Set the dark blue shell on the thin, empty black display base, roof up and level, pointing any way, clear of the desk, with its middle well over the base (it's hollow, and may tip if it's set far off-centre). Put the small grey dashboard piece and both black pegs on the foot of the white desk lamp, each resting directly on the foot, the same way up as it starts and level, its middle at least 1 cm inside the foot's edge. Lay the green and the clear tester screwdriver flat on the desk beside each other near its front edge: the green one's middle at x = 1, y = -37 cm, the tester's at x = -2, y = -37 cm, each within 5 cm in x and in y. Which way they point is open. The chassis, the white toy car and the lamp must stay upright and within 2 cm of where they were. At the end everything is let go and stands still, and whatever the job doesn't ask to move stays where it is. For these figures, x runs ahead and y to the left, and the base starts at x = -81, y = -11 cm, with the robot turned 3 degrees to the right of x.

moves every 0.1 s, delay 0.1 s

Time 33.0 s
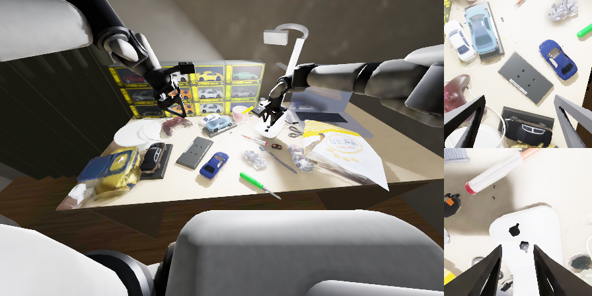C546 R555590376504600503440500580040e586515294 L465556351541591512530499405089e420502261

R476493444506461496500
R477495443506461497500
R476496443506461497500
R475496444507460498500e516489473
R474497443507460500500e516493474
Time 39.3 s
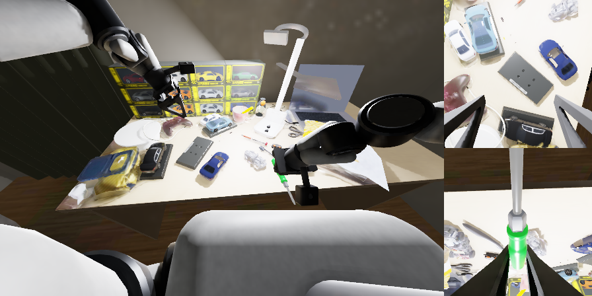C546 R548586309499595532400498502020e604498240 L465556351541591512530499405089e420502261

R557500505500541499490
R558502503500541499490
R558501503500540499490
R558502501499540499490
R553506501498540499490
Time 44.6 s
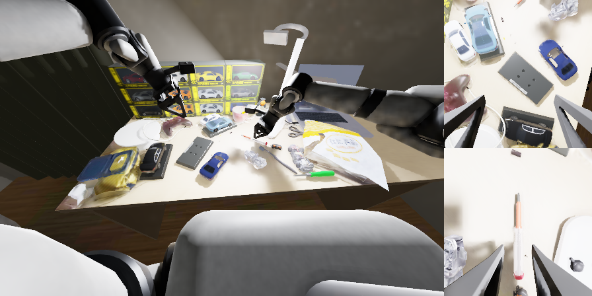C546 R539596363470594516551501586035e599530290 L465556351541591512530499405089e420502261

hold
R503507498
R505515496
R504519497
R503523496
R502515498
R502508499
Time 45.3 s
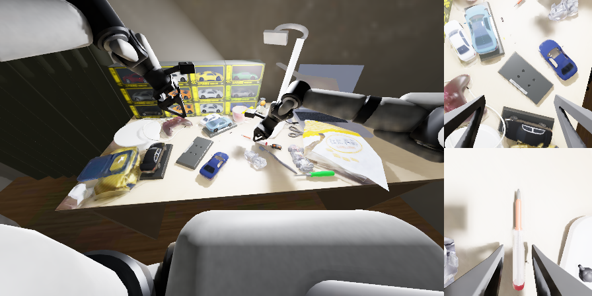C546 R540601363469594517551501586035e599532290 L465556351541591512530499405089e420502261

R501504499500499499493
R502503499500499500493
R501502499500500500486
R501501499500500500486
R500501498499500500486
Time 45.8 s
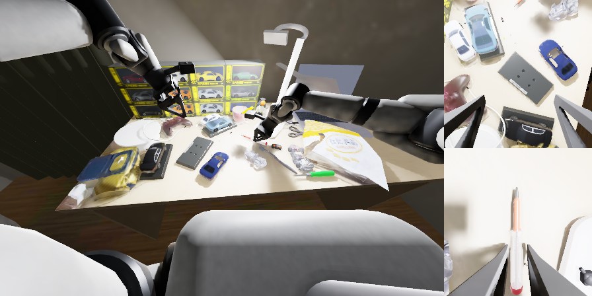C546 R540602364470594518551500586020e600533290 L465556351541591512530499405089e420502261

R501501498499500500490
R499491496499500500491
R498480495499500500495
R498476495499500500495
R500472500501500500495
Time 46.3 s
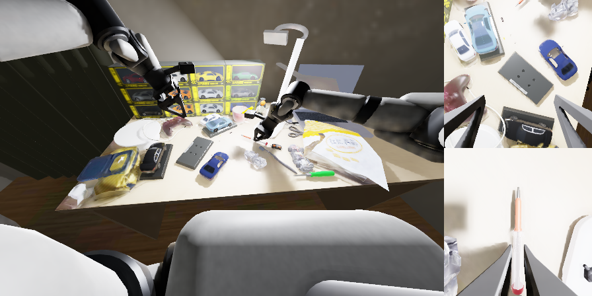C546 R539599362470594517551501586015e600531290 L465556351541591512530499405089e420502261

R501484498
R501495497
R500500497
R501500497
R501500497
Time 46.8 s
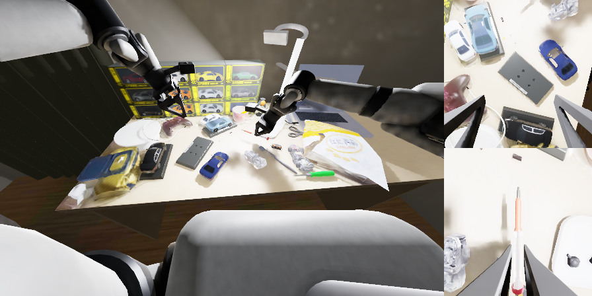C546 R539594363470594518551500586015e600528289 L465556351541591512530499405089e420502261

R501500497
R500501497
R500501497
R500501497
R500500498
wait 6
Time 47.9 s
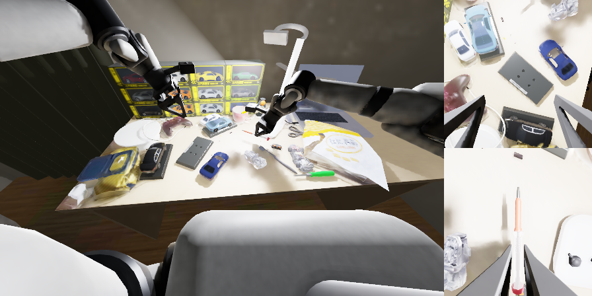C546 R539594362470594517551500586015e600528289 L465556351541591512530499405089e420502261

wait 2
R503495497500497500490
R506490494500493500490
R521487481502490499490
R532488466501489499490
R545495453500490499490
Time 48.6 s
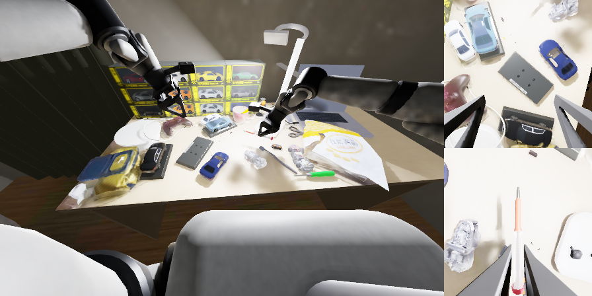C546 R542590356467593513541502591015e604522282 L465556351541591512530499405089e420502261

R550499451501490499490
R551502446501489499490
R551502447501488499490
R551501447501488499490
R551502446500489498490
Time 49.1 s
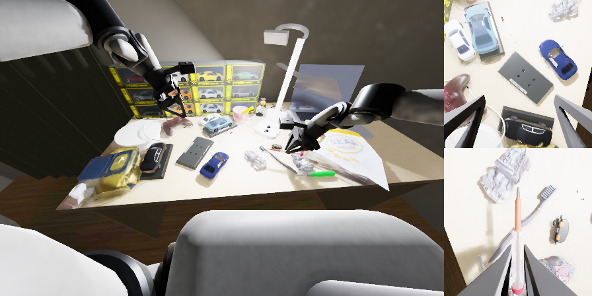C546 R564590329464593506519501598015e613509251 L465556351541591512530499405089e420502261

R550507447500489499490
R550510449500489499490
R537520464500490499490
R525528479499491499490
R506527491499493501490
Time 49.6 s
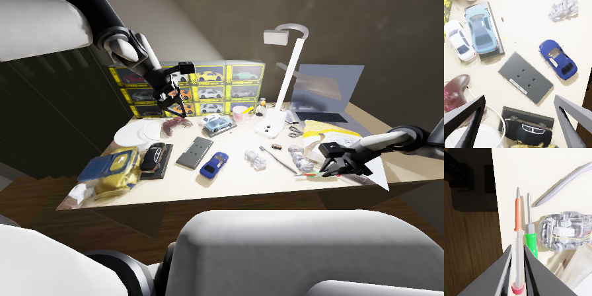C546 R586594307466594500499500600015e609502229 L465556351541591511530499405089e420502261

R499522498500497501490
R498514501
R499509501
R500504501501500500514
R501502501501500500510
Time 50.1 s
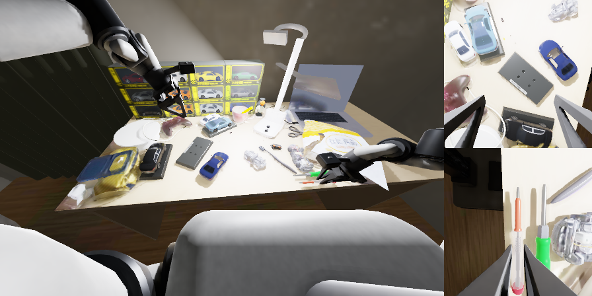C546 R586601306465594497494501600015e610504233 L465556351541591512530499405089e420502261

R500501500501500500507
hold
hold
R500502501
R500502501
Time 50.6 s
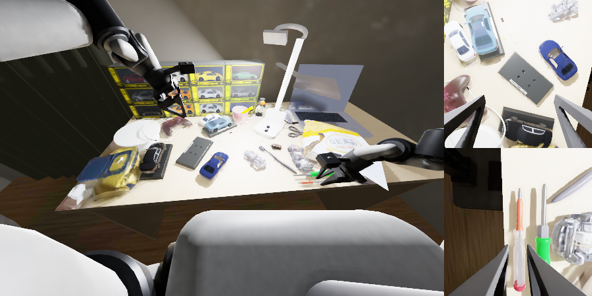C546 R586601306465594497494501600023e610503232 L465556351541591512530499405089e420502261

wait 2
R499491500
R499481499
R493469509500506495517
R488463519500511491517
R478469535501511491510
R473483544500510492500
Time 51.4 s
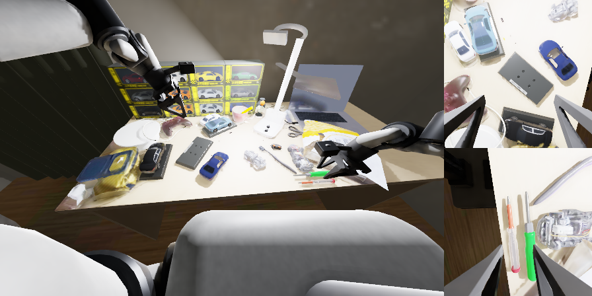C546 R584590311474596501506500600039e609503232 L465556351541591512530499405089e420502261

R468495549498509493500
R465500552498509493500
R465502558498509493500
R462504559497509493500
R463512551496510493500
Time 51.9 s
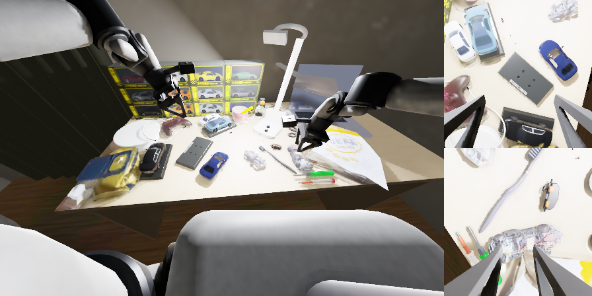C546 R572587338490599504526499597039e611511260 L465556351541591512530499405089e420502261

R466519541496511492500
R478523522497507495500
R488523508498502498500
R498516500
R502507500
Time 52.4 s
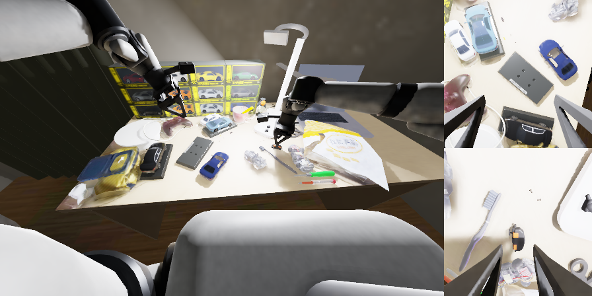C546 R561595352498600500537500593039e602522284 L465556351541591512530499405089e420502261

hold
hold
hold
R504504499
R507507497
R506512496
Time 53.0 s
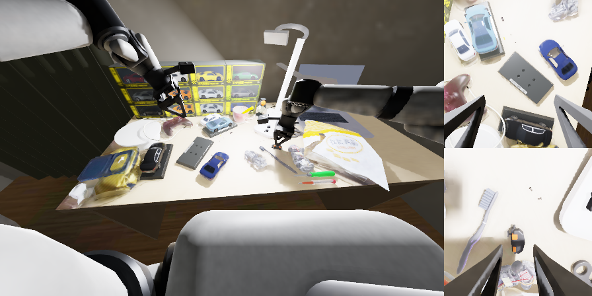C546 R562597352499600500538500592039e602523284 L465556351541591512530499405089e420502261

R505516496
R500515498
R498512499
R498507500
R499505500
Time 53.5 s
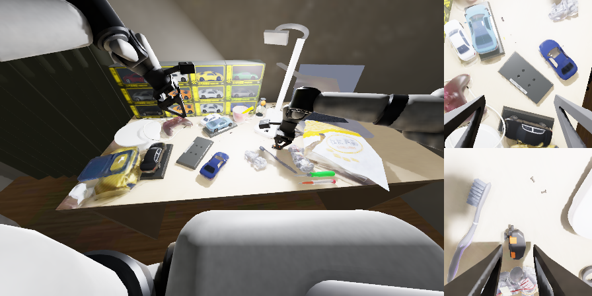C546 R564602351500600500539500592039e604526284 L465556351541591512530499405089e420502261

R498503500500499500493
R498503500500499500493
R499502500500499501486
R499502500500499501486
R499501500499499500486
